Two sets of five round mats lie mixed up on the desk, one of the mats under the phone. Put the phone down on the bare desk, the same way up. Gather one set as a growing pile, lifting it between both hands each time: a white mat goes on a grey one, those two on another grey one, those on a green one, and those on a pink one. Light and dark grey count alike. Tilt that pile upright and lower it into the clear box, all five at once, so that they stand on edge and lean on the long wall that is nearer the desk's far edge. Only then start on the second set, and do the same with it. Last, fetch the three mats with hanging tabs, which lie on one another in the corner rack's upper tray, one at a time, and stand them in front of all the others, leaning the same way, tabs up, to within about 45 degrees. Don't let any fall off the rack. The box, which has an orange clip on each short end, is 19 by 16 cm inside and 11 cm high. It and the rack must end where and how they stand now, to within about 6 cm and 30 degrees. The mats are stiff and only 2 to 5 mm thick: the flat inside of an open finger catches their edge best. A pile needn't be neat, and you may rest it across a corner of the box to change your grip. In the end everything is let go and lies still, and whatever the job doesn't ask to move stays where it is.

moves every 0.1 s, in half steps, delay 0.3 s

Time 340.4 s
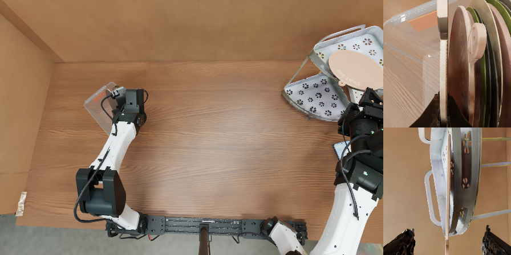C573 R609643311528526592489596476056 L410702327437565542574535557004

L498504498
hold
hold
hold
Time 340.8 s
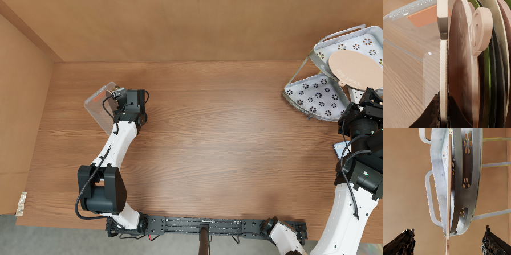C573 R609643311528526592489597476056 L410704327436565540573536558004

R502496508502502500500 L500502500500502500514
R505490516 L500502500500502500510
R510486530506502498500 L502494500500502500506
R512486541506500498500 L504486500502502500500
R512498545 L508464502506500502500
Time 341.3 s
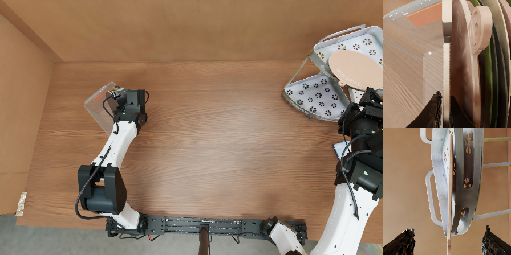C573 R609642311528525593490597477056 L410704327436566540573536558015

R512506545 L510444503510500501500
R506508538 L518418501514500499500
R500506530 L528392503518500499500
R495516518498502502500 L534372496524500501500
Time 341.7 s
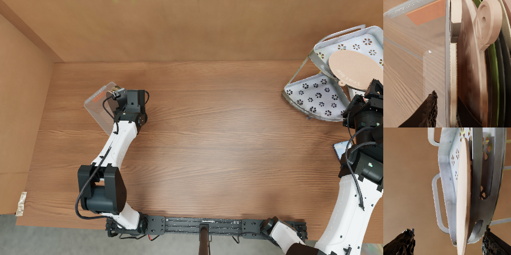C573 R613641318528524593490597478056 L411705325436567538573538556014

R493526510496502502500 L532370494528498501500
R494528508 L520392493524498501500
R494526506 L512406493522496503500
R494528506 L510414491518496503500
